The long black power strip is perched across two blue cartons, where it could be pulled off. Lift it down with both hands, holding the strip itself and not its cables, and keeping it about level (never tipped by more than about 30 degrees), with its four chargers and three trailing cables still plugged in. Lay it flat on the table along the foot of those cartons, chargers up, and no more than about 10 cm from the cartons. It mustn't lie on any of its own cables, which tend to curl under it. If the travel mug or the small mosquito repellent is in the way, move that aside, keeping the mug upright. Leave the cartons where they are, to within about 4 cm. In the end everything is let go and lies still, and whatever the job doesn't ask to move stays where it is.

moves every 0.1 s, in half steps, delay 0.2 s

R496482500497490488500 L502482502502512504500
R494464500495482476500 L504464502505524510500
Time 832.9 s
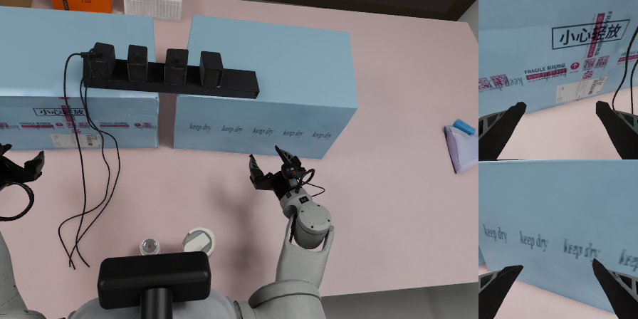C561 R561719374466528590593498536083e561711240 L411719359514559580599498484083e438712244

R494448504496478468500 L500454504507528514500
R490450501496476470500 L502456504507528512500
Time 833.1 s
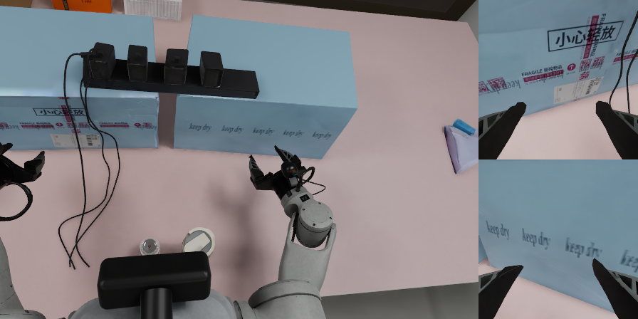C561 R561716374463533587590492542083e566710241 L412715359519558579597501476083e434711244

R490448503496476470500 L500456504507528512500
R492452504496476470500 L500456504505526514500
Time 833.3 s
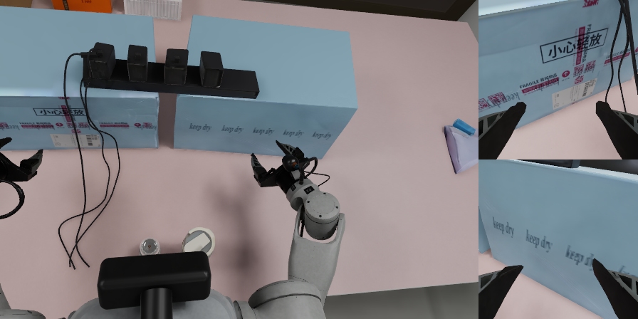C561 R560711374459539582585483550083e574707244 L413711360525557578594506466083e428710245

R490450501496476468500 L500454504505526514500
R492452502496478468500 L502454504507528512500
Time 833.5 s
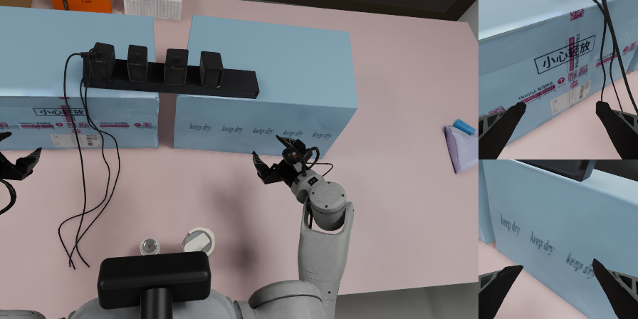C561 R560708374458544579580478555083e580705247 L413708360529557577591509459083e424709246

R490450501496476470500 L500454504507528512500e426460504
R492452502494476470500 L502454504507528512500e420452499
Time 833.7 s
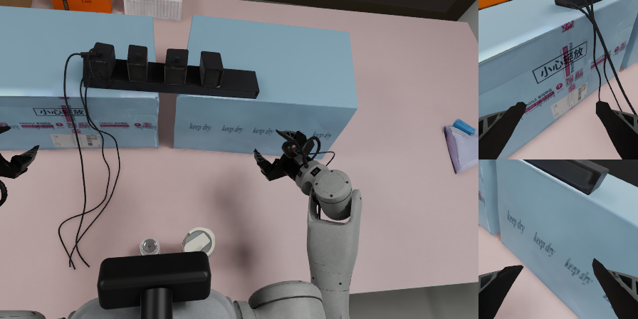C561 R559702374457552573570468564083e590700253 L414702360535556575584516448083e417705248

R494452504494478470500 L498460502505528516500
R496454504496478470500 L500460502505528514500
